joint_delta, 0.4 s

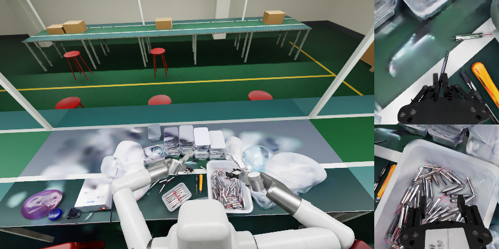R joints 112 85 -117 -130 112 38 -32, 420 -233 190, 62 23 -75, 35 -94 0, 50. L joints -90 30 113 -87 -110 30 14, 527 33 63, 41 -40 -82, -62 -78 8, 6. Camera -68 36 1161, 69 1 -72, -2 -100 -3

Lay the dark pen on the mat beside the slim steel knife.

R500500500500500500500499 L546504460395351374764494
